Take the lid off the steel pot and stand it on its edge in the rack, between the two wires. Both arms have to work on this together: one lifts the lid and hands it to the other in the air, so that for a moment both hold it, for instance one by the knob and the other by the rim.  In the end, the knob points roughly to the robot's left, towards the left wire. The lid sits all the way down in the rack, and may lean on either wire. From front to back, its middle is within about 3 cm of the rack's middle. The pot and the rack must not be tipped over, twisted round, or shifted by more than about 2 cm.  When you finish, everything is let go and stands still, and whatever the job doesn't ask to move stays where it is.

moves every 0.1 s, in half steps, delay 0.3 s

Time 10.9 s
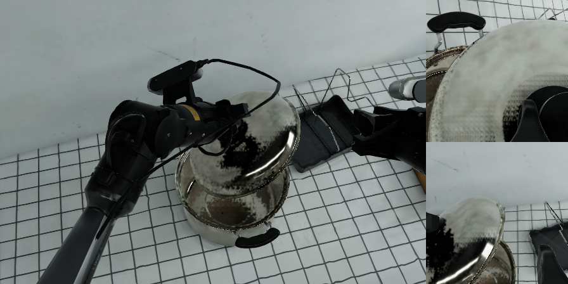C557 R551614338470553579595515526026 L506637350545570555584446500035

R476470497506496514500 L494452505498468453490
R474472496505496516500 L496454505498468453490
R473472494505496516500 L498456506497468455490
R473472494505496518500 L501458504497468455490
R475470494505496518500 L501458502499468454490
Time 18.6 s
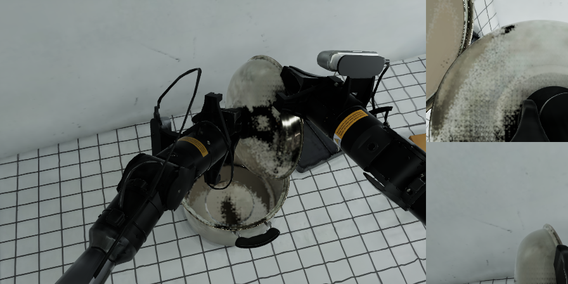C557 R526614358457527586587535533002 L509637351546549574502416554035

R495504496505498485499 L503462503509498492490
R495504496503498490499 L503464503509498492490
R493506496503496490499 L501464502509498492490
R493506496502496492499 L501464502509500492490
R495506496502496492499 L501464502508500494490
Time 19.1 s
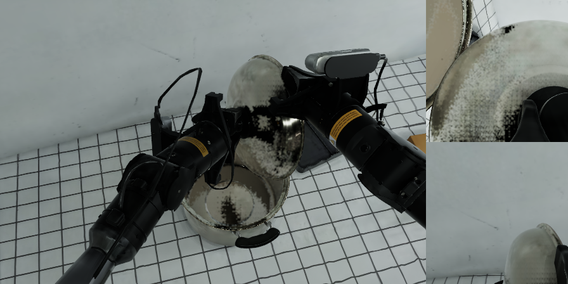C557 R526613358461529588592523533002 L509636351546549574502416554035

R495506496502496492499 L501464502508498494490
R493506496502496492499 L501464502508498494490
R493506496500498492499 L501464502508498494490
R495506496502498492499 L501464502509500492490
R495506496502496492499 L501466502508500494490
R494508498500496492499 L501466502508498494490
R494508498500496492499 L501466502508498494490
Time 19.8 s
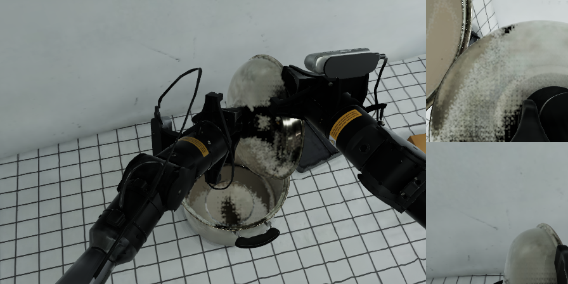C557 R526613358461529588592522533002 L509636351546548574502416554035

R495508496502496492499 L501466502508500494490
R495508496502498494499 L501466502508500494490
R495508496502498494499 L501466502510500495490
R495508496502498494499 L501466502508500494490
R495510496500498494499 L501466502508500494490
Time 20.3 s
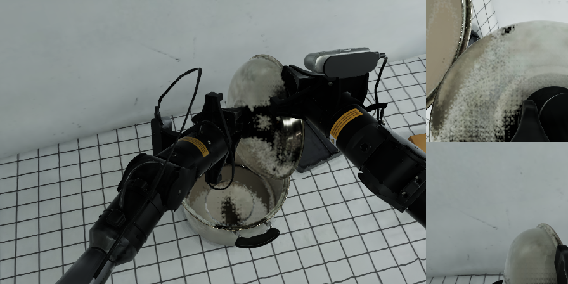C557 R526613358461529588592522534002 L509636351546548574502416554035

R495510496500498494499 L502468501508500494490
R495510496500498494499 L502468501508498494490
R495510496500498494499 L502468501508498494490
R495510496500498494499 L502468501508500494490
R495510496500498494499 L502468501508500494490
R495510496500498494499 L501468502508500494490
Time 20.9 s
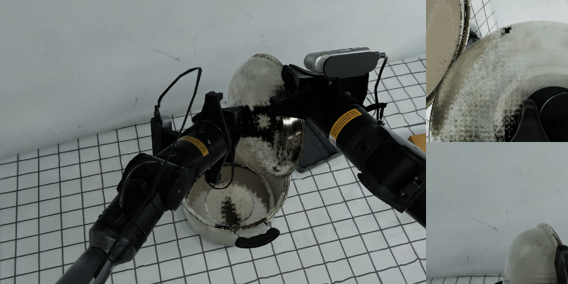C557 R526613358461528588592521534002 L509636351546548575502415553035

R494508498500496494499 L501466502508500494490
R494508498 L501466502508500494490
R494506498 L501466502508498494490
R494506498 L501464502510498495490
R494506498 L501464502510498495490
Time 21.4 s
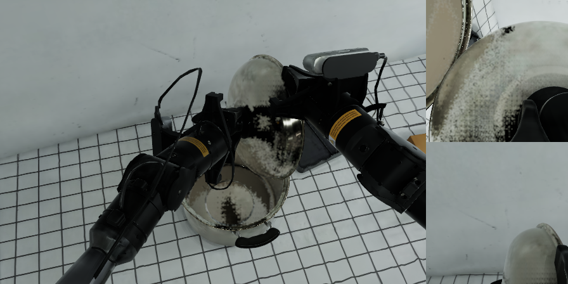C557 R526613357462529588592520533002 L509636351546549574502416554035

R494504498 L501464502510500495540
R494504498 L501464502511500493540
R496504499 L501464502508500494538
R504498501 L499472502506500495518
R506492502500502508499 L500480500
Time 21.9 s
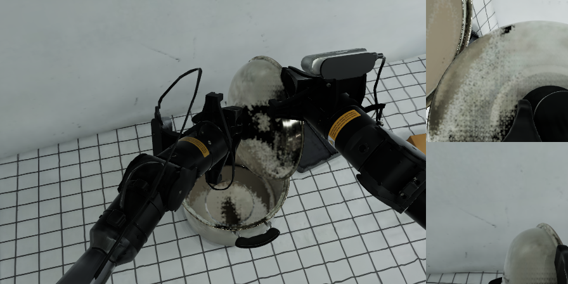C557 R525614357461530587592518535002 L509636351546548575501415553052

R506492502500502508499 L500482500
R506492502500502508499 L500482500
R506492502500502508499 L498482499
R511482512500502506499 L491476489
R518474522501502502499 L484470476
R529458540503500497499 L472462456
R537444555504498493499 L461460442
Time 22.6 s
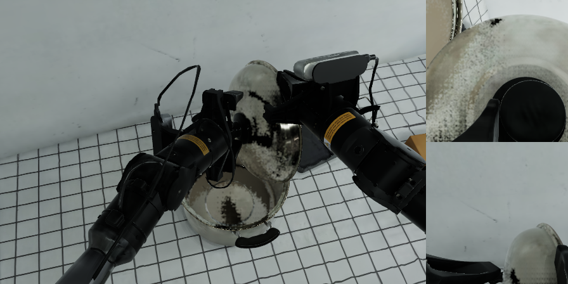C557 R524615357461531587592516536002 L509633351547546576500414552080

R529448542506498495499 L468474455
R531446541505496497499 L471488460497498503500
R539446550506498495499 L471494460494498506500
R548442561506498494499 L465496456491498508500
R550446563506496495499 L469494459493498510500
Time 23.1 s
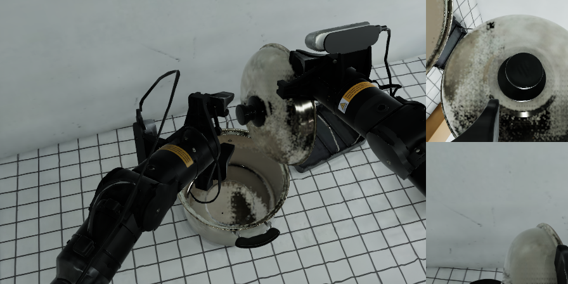C557 R530612365462535586593511536002 L505624343548542577498413549080

R554450563504496495499 L473496465495498511500
R557454561504496495499 L476502470493496510500
R559460560503496497499 L482506476493498510500
R562464559502498499499 L487510481493498508500
R562466557501498498499 L490510484494500506500
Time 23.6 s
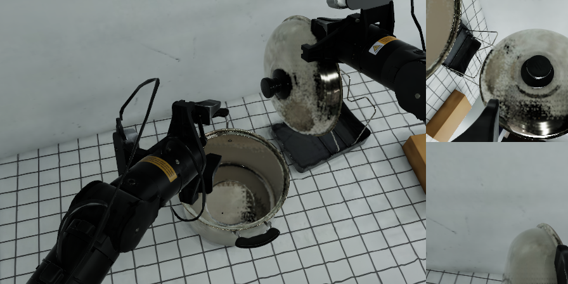C557 R539608379463540584592505538002 L500620336545545577499414550080

R563478553500498500499 L493508489496500505500
R567490548500498500499 L494510492496500505500
R566496543499498502499 L495512494496500505500
R561508540499498502499 L497512495
R558516537499498502499 L497512497
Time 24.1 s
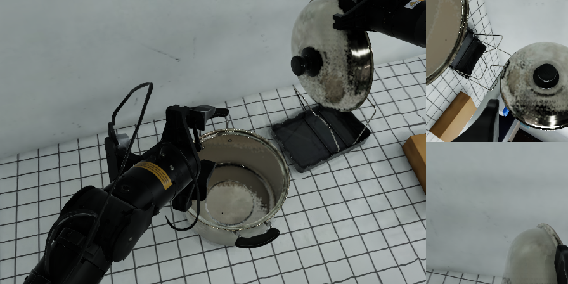C557 R554608393464546581592502540002 L498619333544547577501415552080

R554520535499498502499 L497510497
R544530532495498503499 L497510497
R537536530493496502499 L497510497
R529540528493496504499 L497510497
R522546523493496504499 L497510497
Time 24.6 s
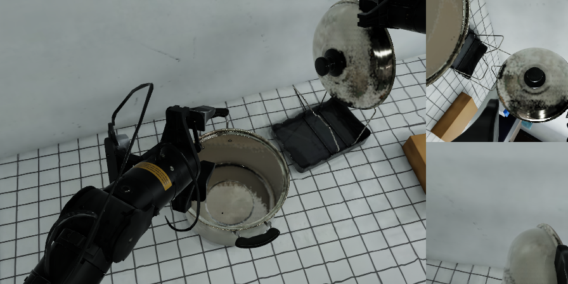C557 R566619402463552577591503541002 L498619333543548576501415552080

R516548522491496503499 L497510497
R513550519491496503499 L497510497
R508556515491496501499 L497510497
R505554512491496501499 L497508497
R502536507 L499506498
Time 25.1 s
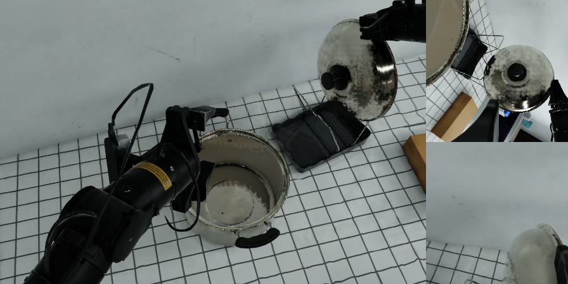C557 R570634407462560570590507543002 L498619333543548576501415552080

R500532506497500503499 L499504498
R500528506498500501499
R500516508
R496512507
R494508505501500502499
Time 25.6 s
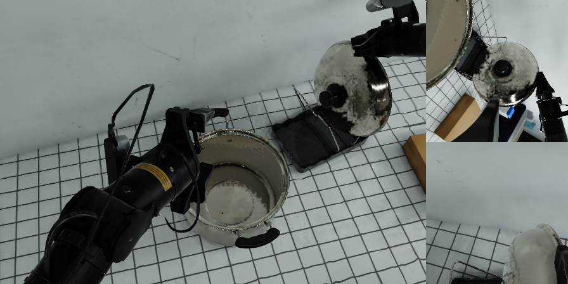C557 R571649409461567563588509546002 L497620332543549576502415553080

R494504505
R494500505
R494498505503502503499
R494496505
R494494505503502503499
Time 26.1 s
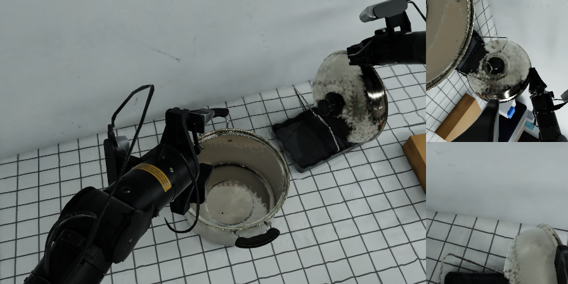C557 R570655409461569561588509546002 L497620332543549576503415553080

R496496505
R497496503501500502499
R497498503
R497498503
R497498503
R497498503
R499498504
R499498504
R499498504
R499498504
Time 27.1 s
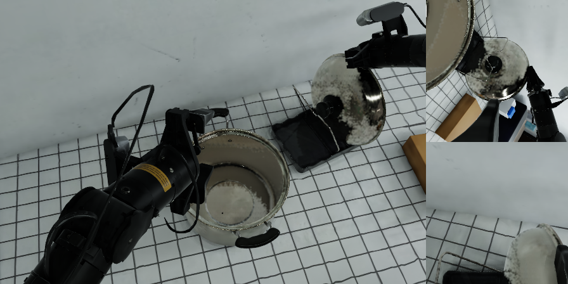C557 R570657409461569561588509546002 L497620332543549576503415553080

hold
hold
hold
hold
hold
hold
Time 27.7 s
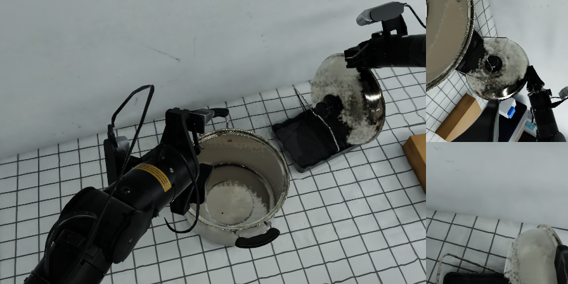C557 R570657409461569561588509546002 L497620332543549576503415553080

R500498500500502500539
R500498500500502500539
R501498498500500500527
R501498496500500500507
R503498497
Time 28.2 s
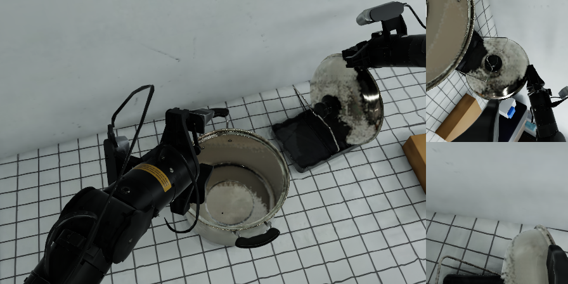C557 R570657410461568562588509546023 L497620332543549576503415553080

R504498495
R504498495
R502484501498500499508
R501470504498500499508
R499436510498504499514
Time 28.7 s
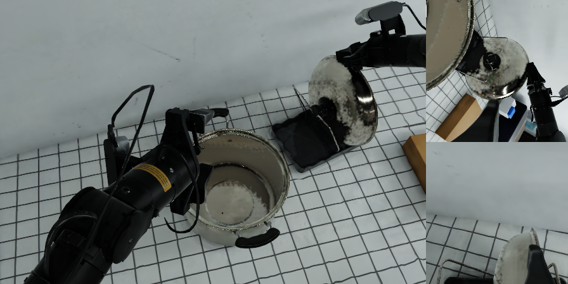C557 R569657410460568562588510546039 L497620332543549576503415553080

R497414510497508497511
R499418504497514497508
R501434496495518496500
R504462493494516498500
R505476491494514498500
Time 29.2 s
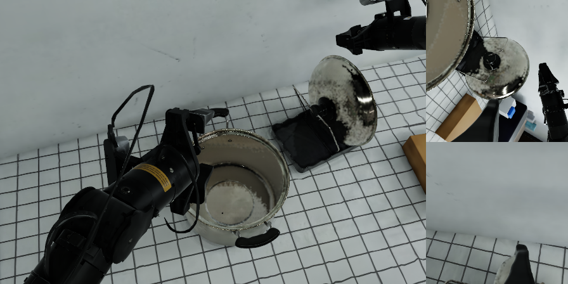C557 R569646414462566565590510543057 L497620332543549576503415553080

R507490490495508496500
R507492490497504495500
R507492490
R507492490
R507492490
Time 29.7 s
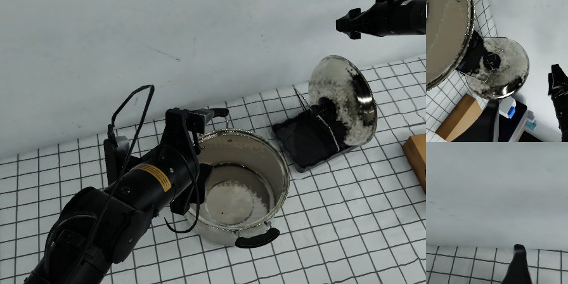C557 R568640415468567567593511535059 L497620332543549576503415553080

R505492489
R507492490
R505492489
R505492489
R507492490
R507492490
R507492490
R507492490
R507492490
R505492491
R502494492
R501498496
hold
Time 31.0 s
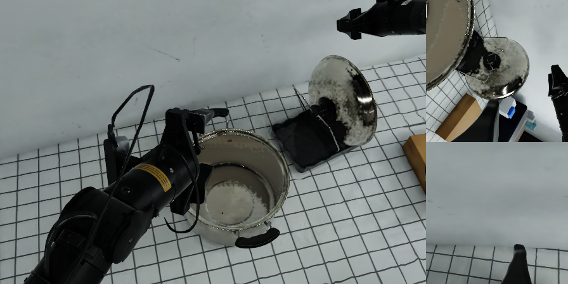C557 R569639415469568567593509534059 L497620332543549576503415553080

hold
hold
hold
hold
hold
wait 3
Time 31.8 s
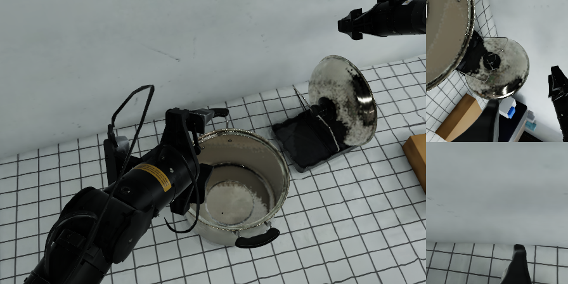C557 R569639414469568566594509534059 L497620332543549576503415553080

hold
hold
hold
hold
hold
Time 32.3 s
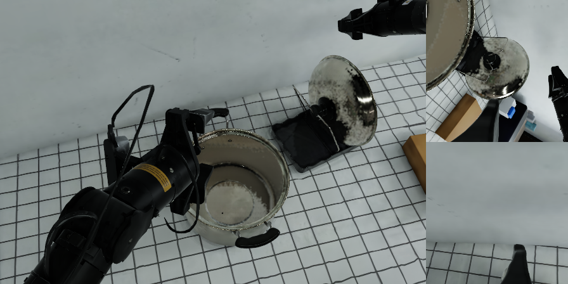C557 R569639414469568566594509534059 L497620332543549576503415553080

hold
hold
hold
hold
hold
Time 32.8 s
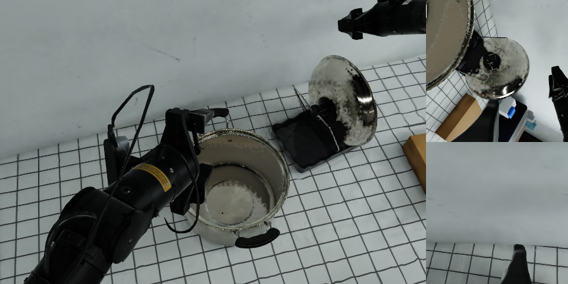C557 R569639414469568566594509534059 L497620332543549576503415553080

done
